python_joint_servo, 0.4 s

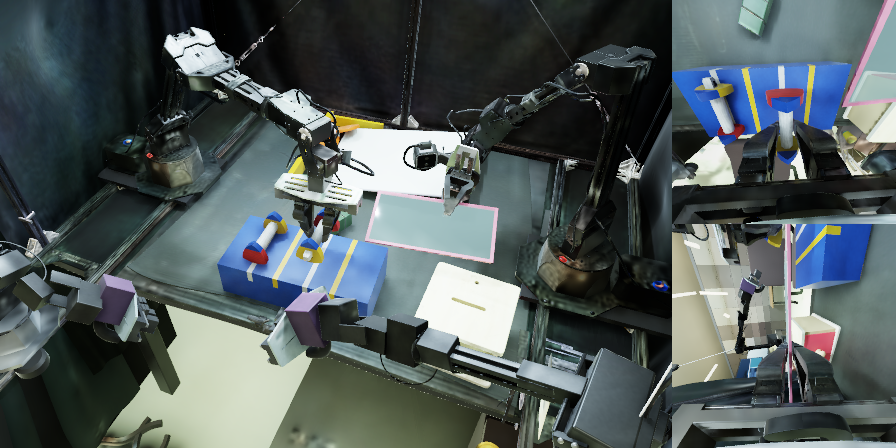R joints -34 6 45 63 97 -58, -59 -211 161, -97 12 -19, 19 0 -98, 3. L joints -21 31 -31 -1 87 -115, -198 -3 148, -2 -1 -100, 5 -100 1, 17. Camera -799 -279 800, 68 27 -68, 37 -93 0
right.servo_j([-0.602, 0.110, 0.783, 1.096, 1.686, -1.014])
right.gripper.move(0.003)
left.servo_j([-0.364, 0.539, -0.533, -0.017, 1.521, -2.007])
left.gripper.move(0.017)

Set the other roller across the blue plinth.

right.gripper.move(0.000)
left.servo_j([-0.363, 0.543, -0.449, -0.019, 1.436, -2.004])
left.gripper.move(0.000)
